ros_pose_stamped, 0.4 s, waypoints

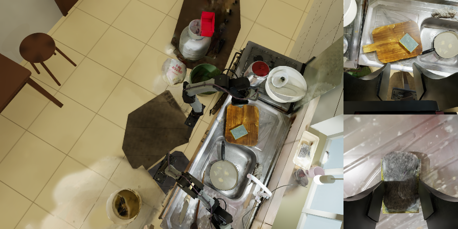R 490 -346 36, 60 -35 -72, -49 -87 2, 64. L 238 309 414, 75 13 -65, 17 -99 -1, 44. Camera 111 -330 1638, -16 28 -95, 87 49 0
right_pose: {position: {x: 0.4900, y: -0.3462, z: 0.0360}, orientation: {x: 0.899, y: -0.230, z: 0.359, w: 0.102}}
right_gripper: {position: 0.0637}
left_pose: {position: {x: 0.2381, y: 0.3086, z: 0.4144}, orientation: {x: -0.906, y: -0.075, z: -0.415, w: 0.038}}
left_gripper: {position: 0.0437}

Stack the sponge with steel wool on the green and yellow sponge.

right_pose: {position: {x: 0.4642, y: -0.2804, z: 0.0760}, orientation: {x: 0.914, y: -0.152, z: 0.370, w: 0.069}}
right_gripper: {position: 0.0227}
left_pose: {position: {x: 0.2382, y: 0.3085, z: 0.4152}, orientation: {x: -0.907, y: -0.070, z: -0.414, w: 0.038}}
left_gripper: {position: 0.0434}
